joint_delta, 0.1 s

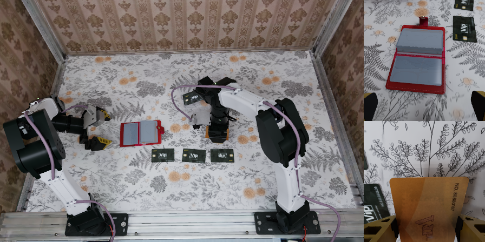R joints 32 119 90 -65 0 -50, 317 -107 39, -6 -4 -100, 99 -13 -5, 53. L joints 23 109 69 -67 52 111, 308 294 84, 14 -80 -58, -98 -17 0, 93. Camera -162 -1 947, 50 3 -86, 0 -100 -3

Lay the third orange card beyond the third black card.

R480475474534509423496 L500500500500500500501
